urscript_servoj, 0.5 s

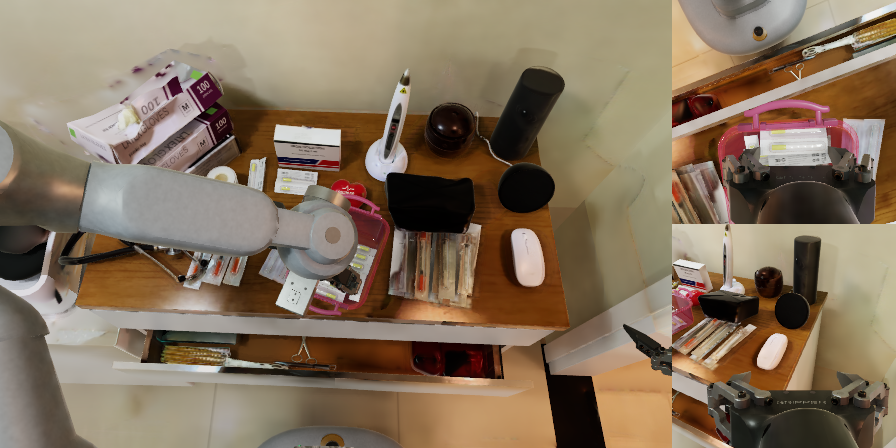R joints -144 48 110 121 55 -32 -49, 294 -463 165, 73 31 -60, 37 -93 -3, 102. L joints 136 67 -89 -115 10 -17 59, 376 17 37, 15 -3 -99, 36 93 3, 81. Camera 91 -9 852, 44 1 -90, 3 -100 0
servoj([-2.5076, 0.8349, 1.9213, 2.1128, 0.9515, -0.5580, -0.8579]) # right
rq_move(0) # right
servoj([2.3810, 1.1702, -1.5504, -2.0072, 0.1788, -0.2935, 1.0367]) # left
rq_move(52) # left

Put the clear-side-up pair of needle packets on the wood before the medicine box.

servoj([2.2602, 1.1469, -1.6246, -1.9901, 0.0286, -0.3904, 1.1028]) # left
rq_move(65) # left
